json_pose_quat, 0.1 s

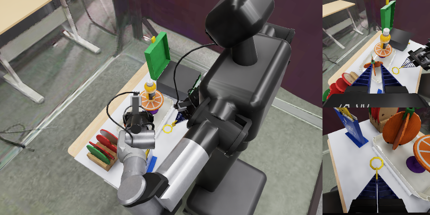R 214 7 78, 34 62 -71, 87 -49 -1, 4. L 334 140 259, 47 -67 -58, -82 -57 -1, 27. Camera -57 585 1182, 29 -47 -84, -85 -53 0
{"right": {"position": [0.214, 0.007, 0.078], "rotation": [0.196, -0.800, -0.463, -0.327], "gripper": 0.004}, "left": {"position": [0.334, 0.140, 0.259], "rotation": [0.211, 0.786, -0.413, 0.409], "gripper": 0.027}}

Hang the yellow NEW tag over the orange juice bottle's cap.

{"right": {"position": [0.245, -0.001, 0.127], "rotation": [0.203, -0.791, -0.468, -0.337], "gripper": 0.000}, "left": {"position": [0.335, 0.140, 0.260], "gripper": 0.028}}
